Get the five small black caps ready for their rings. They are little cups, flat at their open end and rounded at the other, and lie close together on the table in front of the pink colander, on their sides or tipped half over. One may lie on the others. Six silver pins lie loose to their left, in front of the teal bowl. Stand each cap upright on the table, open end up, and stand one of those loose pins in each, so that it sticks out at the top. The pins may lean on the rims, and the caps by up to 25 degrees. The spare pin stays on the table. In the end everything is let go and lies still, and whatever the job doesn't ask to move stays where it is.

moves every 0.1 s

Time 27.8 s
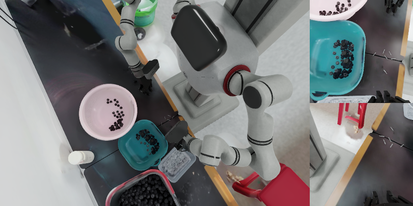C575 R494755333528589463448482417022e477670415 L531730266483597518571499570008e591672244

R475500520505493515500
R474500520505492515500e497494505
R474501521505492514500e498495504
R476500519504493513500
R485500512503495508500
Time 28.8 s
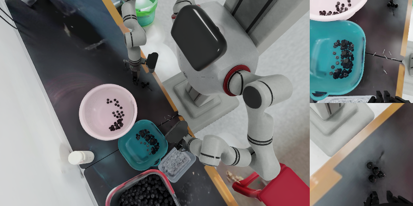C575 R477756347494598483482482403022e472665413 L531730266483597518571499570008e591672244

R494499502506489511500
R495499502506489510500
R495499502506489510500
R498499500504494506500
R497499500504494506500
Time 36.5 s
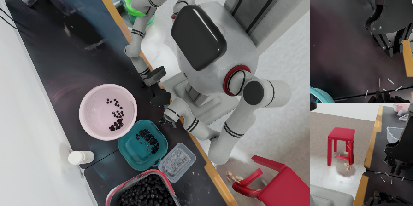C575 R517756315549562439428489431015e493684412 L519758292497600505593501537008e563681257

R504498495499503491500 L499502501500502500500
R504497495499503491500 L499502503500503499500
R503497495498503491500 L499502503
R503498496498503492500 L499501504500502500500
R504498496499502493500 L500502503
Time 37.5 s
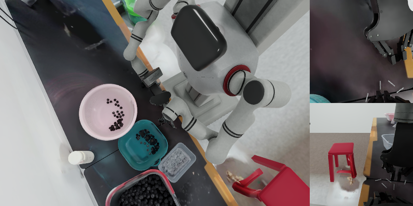C575 R519755313556551435424500435015e495686408 L518759293498600505594500534008e561680257

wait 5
L498501505
L497501510
L496502514
L496503513
L497502508e490497503
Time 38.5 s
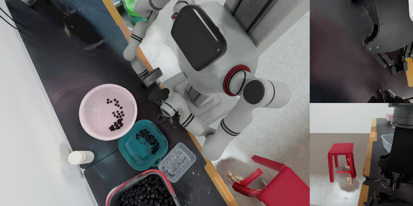C575 R519755312556551434424500435015e495686408 L517760298498600505594500534008e558681260

L498503506e491496500
L498504504
L498504504
L498502504
L499503502
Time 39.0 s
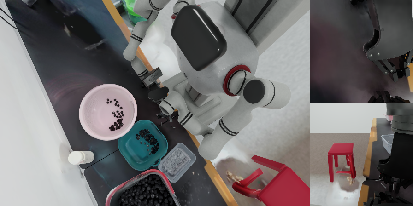C575 R519755312556551434424500435015e495686408 L516761300498600505594500534008e556680260

L500505501e495496498
L500505501e494495497
L499503499
L500503499
L500503500
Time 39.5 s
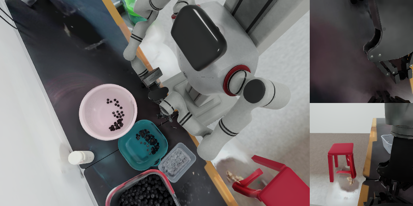C575 R519755312556551434424500435015e495686408 L516763300498600505594500534007e555679259

L500502500
L501502499
L501502500
L501502500e496498500
L501502500
L501502500
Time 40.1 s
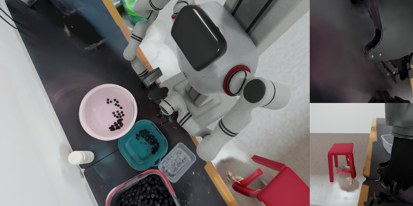C575 R519755312556551434424500435015e495686408 L516763300498600505594500533006e554678258

L501502500
L501502500
L501502500
L501502500
L501502500
L501502500
L501502500
R502504499 L501503500499500499494
R503508497 L501503500499500499494
R503508497 L502502500
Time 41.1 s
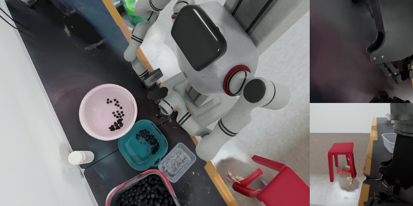C575 R520757312556551435424500435015e496687406 L515763300498600504594500533000e554678259

R502507497 L502502500
R501506498 L502499500
R500505498 L502496500
R500504499 L502493500e495493494
R500503499 L500490500e494492493
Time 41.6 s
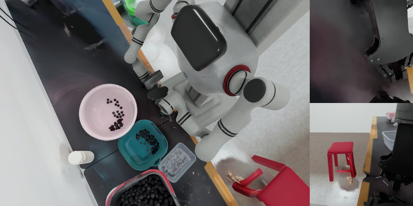C575 R520760311556551434424500435015e497688404 L516762300499600504594499534000e553677258

R500501500500500500514 L500492499501500501500
R500500500500500500507 L501494499503500501500
Re494497502 L502495498504500501500
Re494497502 L502495498505500502500
R496499503 L503495498505499502500
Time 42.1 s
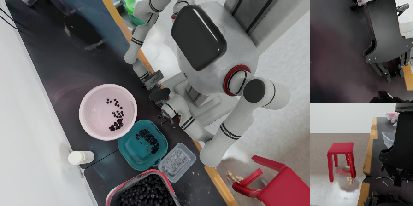C575 R520760311556551434424500435022e495687404 L517758300496599511594500533000e556675253

R496496504 L503495497505499501500
R496492505 L502496498505500501500
R496490507 L502497498505500502500
R493493510503500501500 L503497498505500502500
R491496512506501502500 L503497498505499501500
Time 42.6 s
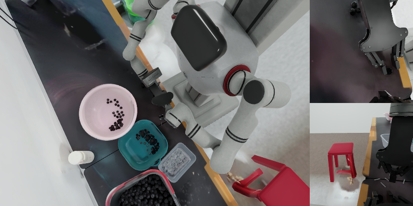C575 R518755313555552435423502436022e493685408 L518756299494598520594500533000e564674248

R489498512507501504500 L502497498505499501500
R489499513507500505500 L502497498505500502500
R488501513508500505500 L502498498505500502500
R488501512508500505500 L502499498505499502500
R488500511508500506500 L502499498504499501500
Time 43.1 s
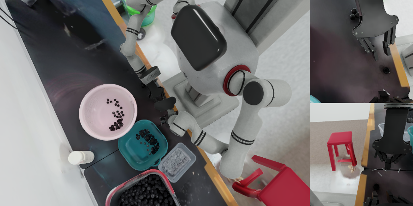C575 R513754318551564442422506438022e487680413 L519755298490596528594500533000e571673245

R488500512508501506500 L502498498504499501500
R487501512507501505500 L501498499505499502500
R487502512507500505500 L502499498505499502500
R488501512508500505500 L502500498505500501500
R489501512508500505500 L502500497505500501500
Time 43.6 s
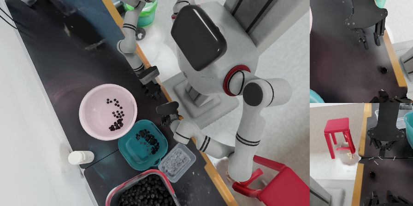C575 R507754323544575451420508440022e481674414 L519754298488592536595500532000e576672243

R489502512508500505500 L501499497505499501500
R489502512508501505500 L502499498505499501500
R488501511507501506500 L501499499505499502500
R488501512507500506500 L501500499505499502500
R488502512507500505500 L501500498504499501500
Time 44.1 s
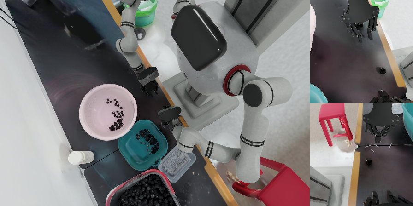C575 R502754329536585461418509444022e476670412 L520754297485588544595500532000e582671243

R488502512508501505500 L502499498504499501500
R489501511508501505500 L501499498505499502500
R489501511507500505500 L501500498505499501500
R489502511507501505500 L501500498505499501500
R488502511508501505500 L501499499505499502500
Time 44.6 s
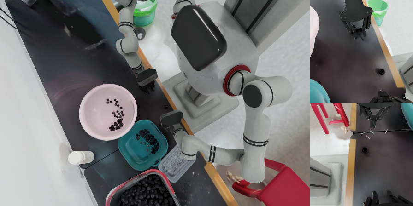C575 R496755334528592472416510447022e472668409 L521754297482584552595500532000e585671243

R489501511508501505500 L502500498505499501500
R490501510507501505500 L502500499505500501500
R492501509507500505500 L501499499505499501500
R492501507507501505500 L502499500505499501500
R494500506507501505500 L502499500505500501500
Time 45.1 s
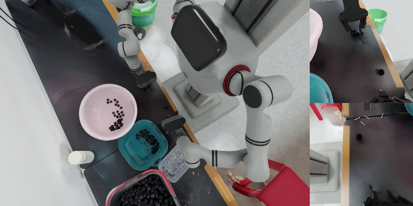C575 R491755338519597484413509451022e469666403 L521753296480579558594500533000e588672244

R495500506507501505500 L503499500505500501500
R496501504507500505500 L502499500505500502500
R496501504507500505500 L502499501506499501500
R497500503507501505500 L502499501506499501500
R497500503507501505500 L502499501505500501500
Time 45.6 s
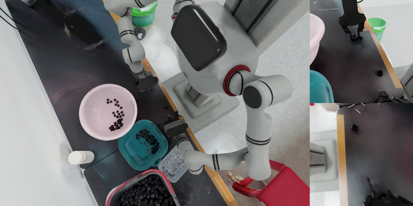C575 R489755341511599495411508455022e468666395 L522753295477573564594500533000e590673245

R497501503506501505500e503504482 L502499501505500501500
R496501503506501506500e503505482 L501498502506500502500
R497500503507501506500 L502498501506500501500
R497500503507501505500 L502498501505500501500
R497500503507501505500 L501498501505500502500
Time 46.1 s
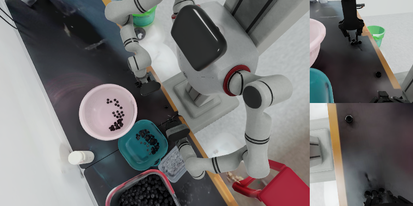C575 R487755343501600509409505458022e469667384 L522752294475566571595500533000e589675247

R497500503507501505500 L501498502506500502500
R498500502506501505500 L501499501506500501500
R497500503506502506500 L500498502505500501500
R497500503506501505500 L500497502504500502500
R497500503505500504500 L501497501504500502500
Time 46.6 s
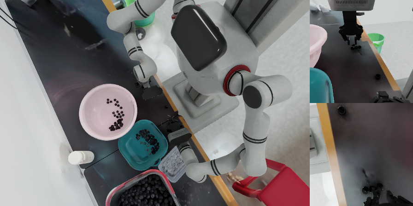C575 R486755344492598520408501461022e471667375 L523752294473559576594500533000e587676248

R498500502503500503500 L501498501
L500499502
L499499502
L500499502
L500499502
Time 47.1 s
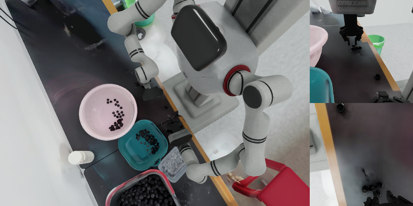C575 R485755344491597522408500461022e472667373 L523752294473558577594500533000e587676248

L500499502
L500499502
L500499502
L500499502
L500499502
L500499502
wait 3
R502500496500502500500 L500500501
R503501491500504500500 L500500502
R505502488500504500500 L500500503
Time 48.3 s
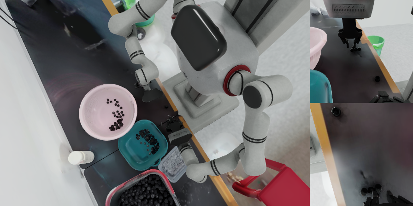C575 R486756343491597523407499465022e473667371 L523751295473558577594500533000e587677248

R506503489501504499500 L500501503501500500500
R506506489501504499500 L500501503
R505507489500503500500 L500500503
R504508493 L500500504
R502508498 L501501503
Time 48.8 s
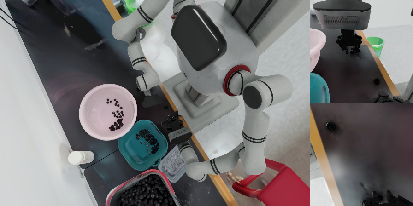C575 R487759339492597524405499470022e476668366 L523751297473557578595500533000e587677249

R500507501e498497499 L501501503501500500500
R500506502e497496498 L500501502
R499504501 L500501502
R499503501 L500500503
R499502502 L500500503
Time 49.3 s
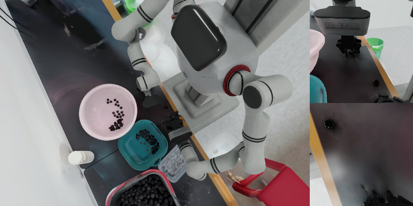C575 R487762339492597524405500469022e476668366 L523751298473556579595500533000e587678249

R498501505 L500501502501500500500
R497500506 L500502501
R497500506 L500500502
R498500504e495494501 L499499502
R499500502e496494499 L500500502
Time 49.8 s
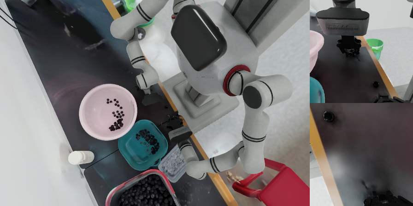C575 R487762342492597524405500469022e475667368 L523751299473555579595500532000e587678250

R499499499500500500488 L500501502501499500500
R499500500500501500488 L500501502
R500500500500501500493 L500501501
R500500500500500499495 L500500501
R500497499500500499495 L500500501
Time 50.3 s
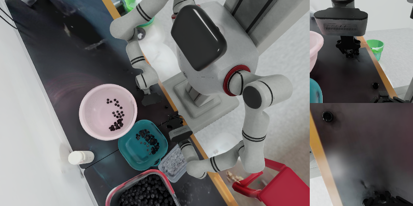C575 R486762342492597524405500469015e474667368 L523751300472554579594500533000e588678250

R501494498500500500495 L500501501501500500500
R500490497500500500505 L500501501
R501488497 L499500502
R502489494497500498500 L499499502
R505490491495499496500e491491507 L499500502501500501500
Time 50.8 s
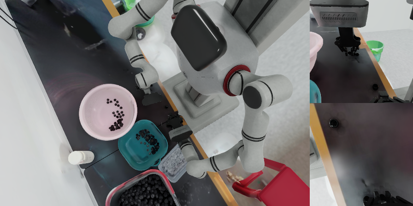C575 R488757340494597522405501469015e473664368 L523751301472553580595500533000e587679251

R505493490493499494500e490492512
R505494488492498493500 L500500501
R506496489492499493500 L500499501
R507497488491499493500 L500500501
R507498488491498493500 L500501501501500500500
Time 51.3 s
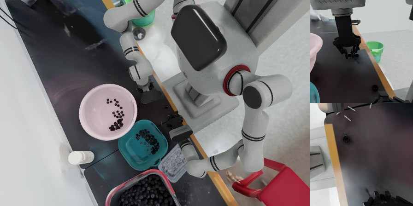C575 R492755333506600508407508464015e469663375 L523751302472552581595500533000e587679251

R506498488492499493500 L500501501
R506499488492499493500 L499500502
R507499488491499493500 L499499502
R507499488491499493500 L499499501501500500500
R507500488491499493500 L500501501
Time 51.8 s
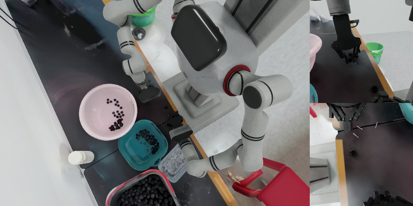C575 R496754327518598493410514459015e468665383 L524751303472551581595500533000e587680252

R507500488491499493500
R506500488491499493500 L499500502
R506501488491499493500 L499500501501500501500
R506501488491499494500 L500500501
R506500489491500494500 L500500501
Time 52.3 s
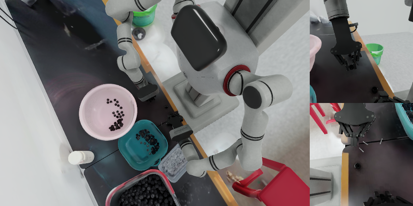C575 R500755320530593478414517453015e470668390 L523751303472550582595500532000e587680252

R505500490491500493500 L499500502
R503501493492499493500 L499500502
R503500493492500494500 L500500501501499500500
R503499494491500494500e510511515 L500501501
R502499495491500494500
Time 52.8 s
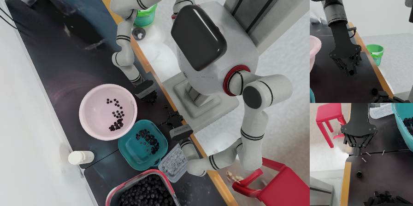C575 R502755317541584465417518447015e473672397 L523751304471549582594500533000e587680253

R503500495491500493500 L500500501
R504499494490499493500 L500500501501500500500
R503499495491500493500 L500501502
R503499495491500493500
R503499495491500493500 L499500501
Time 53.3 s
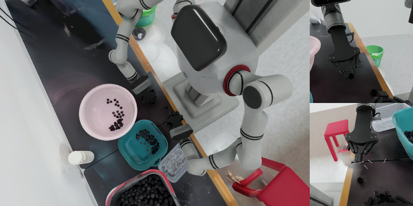C575 R503755315551572453421517441015e478677401 L524751305471548583594500533000e587681253

R504498495491500493500 L499500501501500500500
R505498495491500494500 L500500502
R504498495491500494500
R504498495490500493500
R504497494490500493500
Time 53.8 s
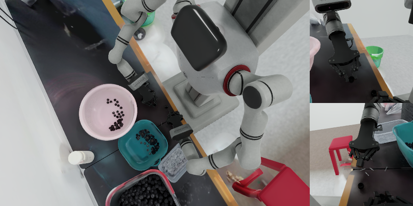C575 R504755313558557442423514437015e483681398 L523751305471548583594500533000e586681253

R505497494492500494500
R504497493493500495500
R502497495496500497500
R501498497
R499498498
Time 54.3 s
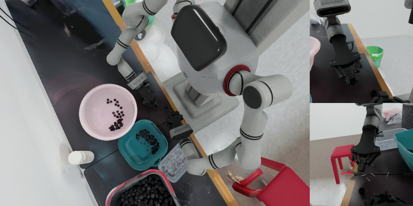C575 R506755311561550439425514436015e484682394 L523751305471547583594499533000e586681253

R499499499
R499498499
R499498499
hold
hold
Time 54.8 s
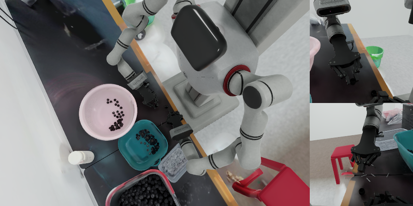C575 R506754311562550439425514436015e484682394 L523751305471547583594499533000e586681253

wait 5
R501504498 L497500504
R502509497 L495500508
R504509495 L494501510
R505506495 L495502511
R504505496 L494503512
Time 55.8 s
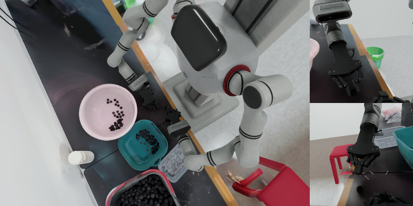C575 R506758310561550438424514436015e485683390 L521751310471547583594499533000e586682255

R502506498 L494503511
R502504498 L494503510
R503502498 L494503510
R502500499499500500514 L495505509
R502499499499500500507 L496506506
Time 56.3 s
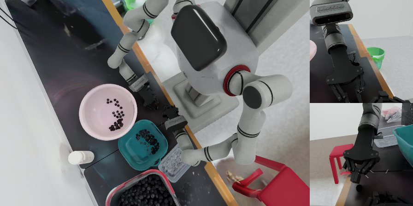C575 R506759310561549438424514436021e485683388 L518753315471547583594499533000e584684257

L498506502
L499506500
R499498501 L500507499
R498496503 L500507499
R496493505 L500505499
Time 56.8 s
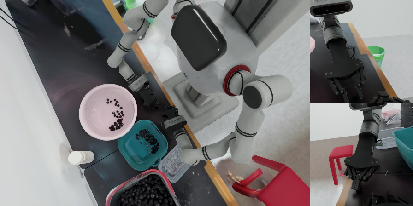C575 R506758310561549437424513436022e485683390 L518756315471548583594499533000e582685259

R495490507 L499504499
R494492510501498504500 L499502499500500501514
R494496513501497507500 L499500499500500501508
R492499514501497510500 L500501499500500500505
R492500515501496511500e492490525
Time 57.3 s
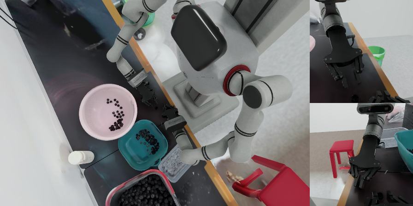C575 R503754314559554440425507434022e484681399 L518757315471547583594499533008e581685259

R492500515501495512500e491489522 L500497499
R490500514502496512500 L500494499
R491501515502495512500 L501492496
R492502515502495511500 L503492494
R492502515501495511500 L504495491496502501500
